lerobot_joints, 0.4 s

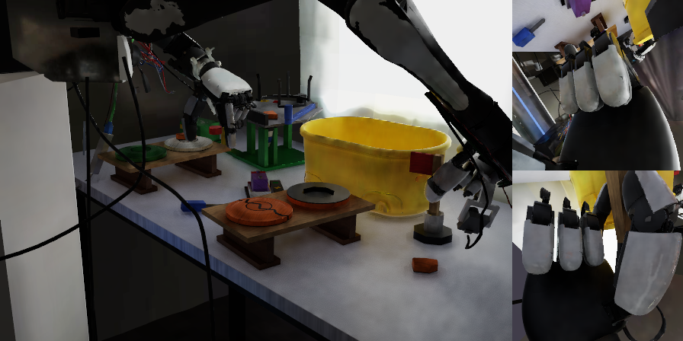R joints -67 -65 109 -22 64 20, 459 -302 83, -25 86 -43, -96 -27 2, 13, tips 34 93 72, 35 55 77, 22 77 10, 38 76 -3, 52 74 -17. L joints 39 -51 69 79 -60 -2, 316 151 105, -63 -18 -76, 21 -98 5, 94, tips 27 -128 76, 27 -8 81, 21 -71 12, 36 -70 -1, 51 -70 -13. Camera -400 -886 438, 60 74 -30, 78 -63 0
{"right_j1.pos": -67.2, "right_j2.pos": -65.1, "right_j3.pos": 108.9, "right_j4.pos": -22.5, "right_j5.pos": 64.5, "right_j6.pos": 19.8, "right_grip.pos": 14, "right_thumb_x.pos": 34.2, "right_thumb_y.pos": 93.3, "right_thumb_z.pos": 72.3, "right_index_x.pos": 35.2, "right_index_y.pos": 54.6, "right_index_z.pos": 76.6, "right_middle_x.pos": 22.3, "right_middle_y.pos": 77.3, "right_middle_z.pos": 9.7, "right_ring_x.pos": 38.3, "right_ring_y.pos": 75.8, "right_ring_z.pos": -3.1, "right_little_x.pos": 51.8, "right_little_y.pos": 74.0, "right_little_z.pos": -17.4, "left_j1.pos": 39.3, "left_j2.pos": -50.7, "left_j3.pos": 68.7, "left_j4.pos": 78.7, "left_j5.pos": -60.3, "left_j6.pos": -1.7, "left_grip.pos": 100, "left_thumb_x.pos": 26.5, "left_thumb_y.pos": -128.1, "left_thumb_z.pos": 76.2, "left_index_x.pos": 27.1, "left_index_y.pos": -7.9, "left_index_z.pos": 80.7, "left_middle_x.pos": 21.3, "left_middle_y.pos": -70.9, "left_middle_z.pos": 11.7, "left_ring_x.pos": 35.5, "left_ring_y.pos": -69.9, "left_ring_z.pos": -0.6, "left_little_x.pos": 51.2, "left_little_y.pos": -69.6, "left_little_z.pos": -12.7}

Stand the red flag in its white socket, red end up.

{"right_j1.pos": -67.4, "right_j2.pos": -65.1, "right_j3.pos": 108.9, "right_j4.pos": -22.2, "right_j5.pos": 64.7, "right_j6.pos": 19.8, "right_grip.pos": 53, "right_thumb_x.pos": 33.7, "right_thumb_y.pos": 101.1, "right_thumb_z.pos": 74.3, "right_index_x.pos": 35.4, "right_index_y.pos": 47.2, "right_index_z.pos": 79.2, "right_middle_x.pos": 22.3, "right_middle_y.pos": 77.3, "right_middle_z.pos": 9.7, "right_ring_x.pos": 38.3, "right_ring_y.pos": 75.8, "right_ring_z.pos": -3.1, "right_little_x.pos": 51.8, "right_little_y.pos": 74.0, "right_little_z.pos": -17.4, "left_j1.pos": 39.3, "left_j2.pos": -50.7, "left_j3.pos": 68.7, "left_j4.pos": 78.7, "left_j5.pos": -60.3, "left_j6.pos": -1.7, "left_grip.pos": 59, "left_thumb_x.pos": 29.7, "left_thumb_y.pos": -114.5, "left_thumb_z.pos": 76.6, "left_index_x.pos": 30.6, "left_index_y.pos": -20.9, "left_index_z.pos": 80.3, "left_middle_x.pos": 21.3, "left_middle_y.pos": -70.9, "left_middle_z.pos": 11.7, "left_ring_x.pos": 35.5, "left_ring_y.pos": -69.9, "left_ring_z.pos": -0.6, "left_little_x.pos": 51.2, "left_little_y.pos": -69.6, "left_little_z.pos": -12.7}
